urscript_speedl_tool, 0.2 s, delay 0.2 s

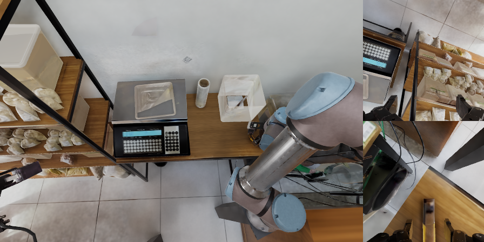R 424 985 346, 0 100 0, -79 0 -61, 50. L -410 482 85, -20 88 44, -92 -2 -38, 87. Camera 1018, 0 90 43, 100 0 0

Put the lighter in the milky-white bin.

speedl(in_tool([0.000, -0.002, -0.002, 0.00, 0.00, 0.00]), a=5) # right
rq_move(109) # right
speedl(in_tool([0.000, 0.000, 0.000, 0.00, 0.00, 0.00]), a=5) # left
rq_move(0) # left
